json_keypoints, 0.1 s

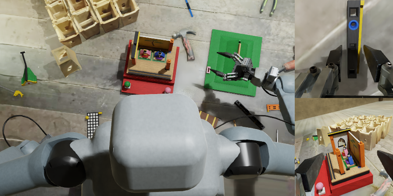R 369 -271 297, 43 88 -19, 89 -45 -9, 80. L 25 463 27, 1 -1 -100, -72 -69 0, 31. Camera 13 18 1544, 17 -1 -99, -3 -100 0
{"right": {"points": [316.6, -376.4, 319.1, 324.3, -247.9, 301.2, 412.9, -293.3, 292.1]}, "left": {"points": [23.4, 464.4, 147.5, 6.3, 445.5, 27.4, 43.5, 480.9, 27.6]}}

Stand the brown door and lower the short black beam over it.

{"right": {"points": [316.8, -376.5, 319.3, 324.3, -247.9, 301.2, 413.1, -293.4, 292.1]}, "left": {"points": [23.4, 464.3, 140.3, 6.0, 445.0, 20.3, 43.9, 481.2, 20.4]}}
